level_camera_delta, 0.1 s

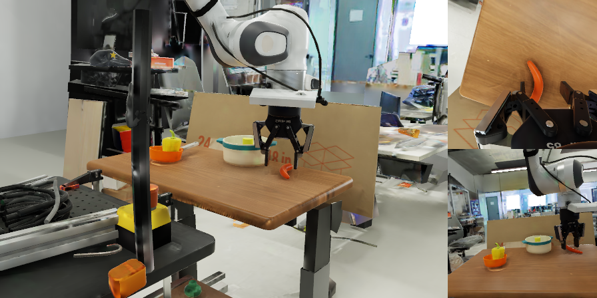R 132 249 925, -2 100 0, -96 -2 29, 60. Camera 273, 0 23 97, 100 0 0

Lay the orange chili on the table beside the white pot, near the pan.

R505507503501502497499
